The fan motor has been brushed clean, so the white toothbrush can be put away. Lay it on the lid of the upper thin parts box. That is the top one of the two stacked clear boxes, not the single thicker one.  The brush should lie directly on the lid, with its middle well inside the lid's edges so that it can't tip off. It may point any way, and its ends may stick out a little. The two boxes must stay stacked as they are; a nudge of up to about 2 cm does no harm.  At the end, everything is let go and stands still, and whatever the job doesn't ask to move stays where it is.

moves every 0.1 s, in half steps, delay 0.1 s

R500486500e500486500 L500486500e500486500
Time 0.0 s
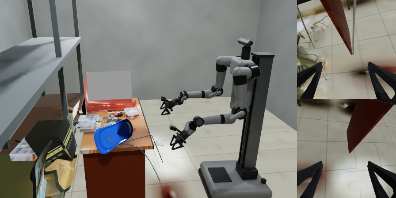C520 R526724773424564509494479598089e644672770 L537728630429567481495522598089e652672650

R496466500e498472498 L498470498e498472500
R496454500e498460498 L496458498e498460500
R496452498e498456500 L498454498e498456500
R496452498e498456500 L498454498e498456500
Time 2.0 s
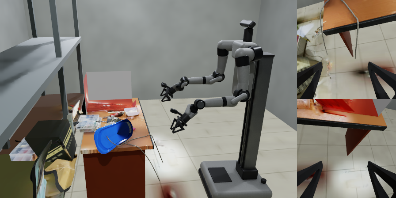C520 R526692773424564509494479598089e644641770 L537696630429567481495522598089e652641650

R498462500e500466498 L500466498e500466500
R496476500e498480498 L498480498e500480500
R496486500e498490500 L498490498e498490500
R498492500e498494498 L500496498e500494502
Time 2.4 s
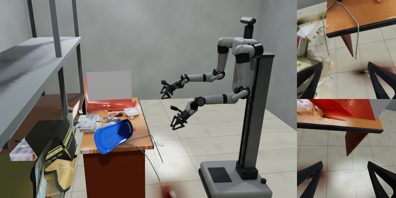C520 R525687773424564509494479598089e645636770 L537692630429567481495522597089e652636650

R500494502e500494498 Le500494502
R498494502e498494498 L500496500e498494502
R498494500 L498494500
R498494500 L498494498
R498494500 L498496498
R498494500 L500496498
R498494500 L500496498
R498494500 L500496498
R498496500 L498496498
L498496498
hold
R523496515498502498500
R546496533496506498500
R563502548496508496490
R573514551496508492490
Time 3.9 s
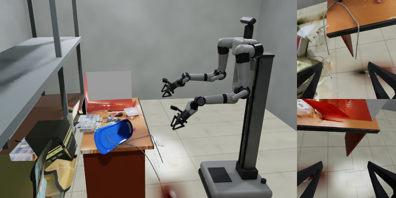C520 R529684776423563510496481598087e648637771 L537692630429567481495522597089e652636650

R571510544496508492494
R542504527498504496500e536510494
R542504527498504496493e537508492
R554502533494506496493
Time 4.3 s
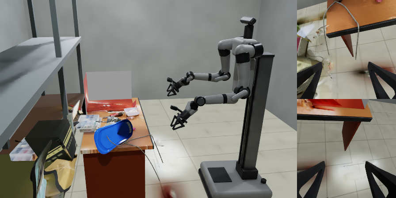C520 R541685785427567513501482598077e659640773 L537692630429567481495522597089e652636650

R564500540494508496500
R545508525496504496500
R545506525496504496493
R552500533496506496493
